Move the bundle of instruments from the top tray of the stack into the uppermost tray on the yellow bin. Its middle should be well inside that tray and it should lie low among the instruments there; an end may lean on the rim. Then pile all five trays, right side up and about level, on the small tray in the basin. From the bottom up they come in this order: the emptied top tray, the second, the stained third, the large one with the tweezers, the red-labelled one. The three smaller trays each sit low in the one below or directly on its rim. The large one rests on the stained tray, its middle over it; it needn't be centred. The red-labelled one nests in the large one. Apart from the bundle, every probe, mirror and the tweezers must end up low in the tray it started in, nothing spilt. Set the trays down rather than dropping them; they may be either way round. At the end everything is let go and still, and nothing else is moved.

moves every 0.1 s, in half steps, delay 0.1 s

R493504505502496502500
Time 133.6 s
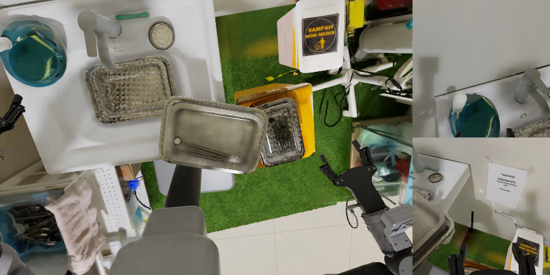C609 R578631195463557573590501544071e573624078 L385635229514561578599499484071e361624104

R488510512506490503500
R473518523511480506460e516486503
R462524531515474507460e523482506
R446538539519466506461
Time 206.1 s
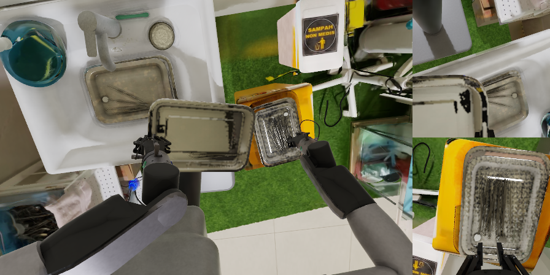C609 R585725170503600491407499463021e601592138 L462652196471596505405471513013e420541170

L494534479497490483490
L494534479497490483490
L494534479497490483490e445530512
L496532479497492483490e441536513
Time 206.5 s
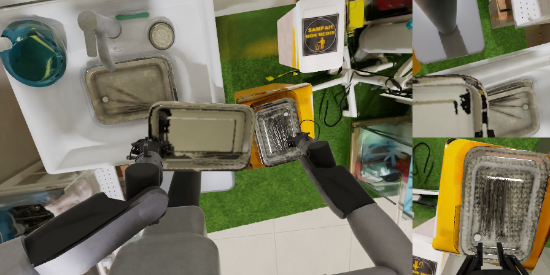C609 R585725170503600491407499463021e601592138 L460658193482598503402482507013e413543171

L498530477495492483490
L500526478495492485490
L499520484496494489490
L498516487498494491490
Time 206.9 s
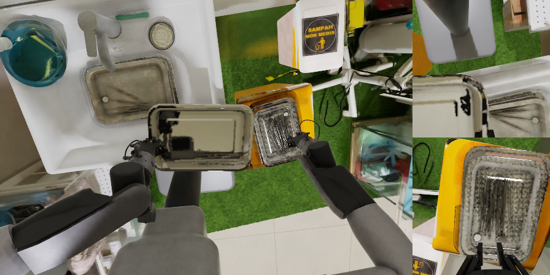C609 R585725170503600491407499463021e601592138 L459664190492600501400492502013e404548172

L500512490499496494490e470526507
L501510492499496496490e470528507
L503506493
L503504493
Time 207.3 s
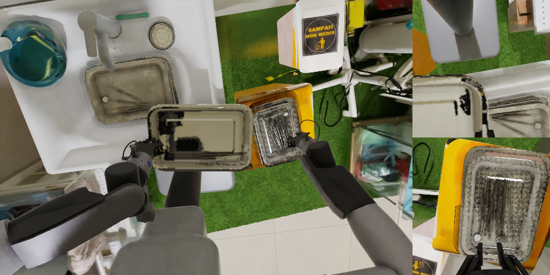C609 R585725170503600491407499463021e601592138 L459666189495600501400495499013e399551173

L503504493496500497514
L503504493496500497514
L503502494498500498512
L504500499
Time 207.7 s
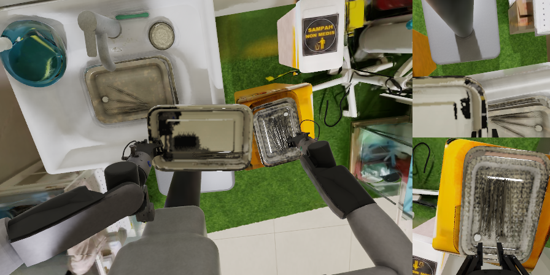C609 R585725170503600491407499463021e601592138 L459666188495600500400495499025e399552173

L504500499
L504500499
L504500499
L504498501
L504498501
L504500499
L504500499
L504500499
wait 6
L499498504500500512500
L499498508500500522500
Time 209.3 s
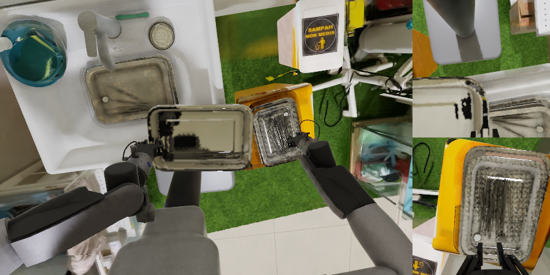C609 R585725170503600491407499463021e601592138 L459666188496600500400496499026e398552173

L502498511501502518500
L503500507500502510500
L501500504499500506474
L500500502500500502474
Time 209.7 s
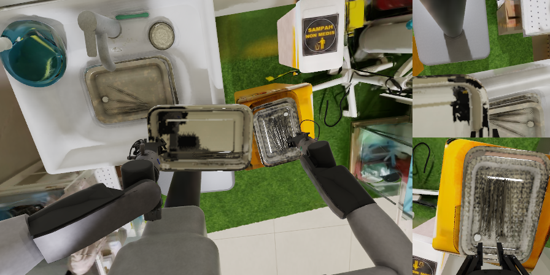C609 R585725170503600491407499463021e601592138 L459666189484599500401484499021e407552175

L500500502500500500484
L498500502500500500484
L498500502500500500484
L498494502502500502490
L498488502501500504490
L498474502500500508490
L500466502500500510490
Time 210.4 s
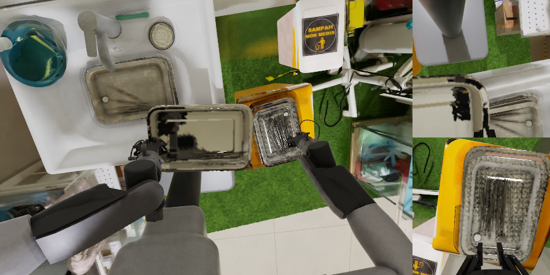C609 R585725170503600491407499463021e601592138 L459665189481598499402481499016e408551175

L503452505501502514490
L507440507503502517490e549454477
L505438507503502517490e550448471
L498438510503502517490
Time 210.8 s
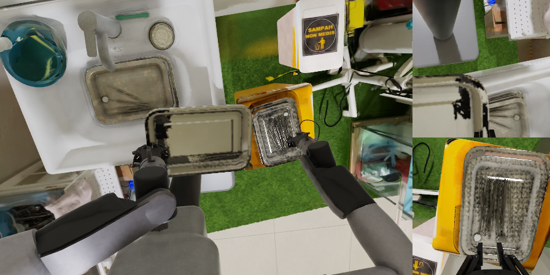C609 R585725170503600491407499463021e601592138 L460657188473596498404473499015e413546173

L480458508502500513490
L470478509503500505490e503468472
L462490505e499468473
L462492505
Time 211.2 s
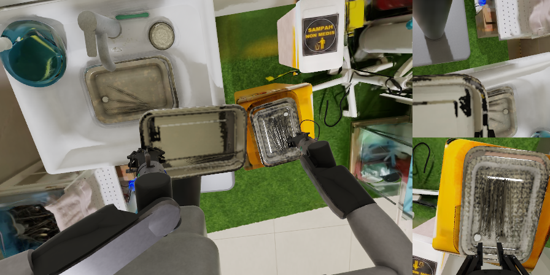C609 R585725170503600491407499463021e601592138 L457649189467594499406467500014e417539169

L477494504
L487496502
L494498501
L493498503
